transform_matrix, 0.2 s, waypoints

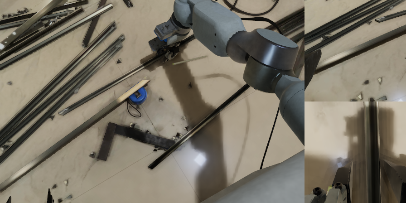R 567 -211 14, 5 28 -96, 100 7 7, 38. L 308 336 225, 79 -22 -57, -28 -96 -3, 101. Camera 124 63 1184, 25 -14 -96, -48 -88 0
right matrix: -0.083 0.996 0.046 0.567 0.958 0.067 0.278 -0.211 0.274 0.067 -0.959 0.014; gripper: 0.038
left matrix: 0.542 -0.283 0.791 0.308 -0.186 -0.959 -0.215 0.336 0.819 -0.030 -0.573 0.225; gripper: 0.101

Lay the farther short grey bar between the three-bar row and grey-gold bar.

right matrix: -0.081 0.996 0.047 0.568 0.958 0.065 0.278 -0.209 0.273 0.067 -0.960 0.013; gripper: 0.000
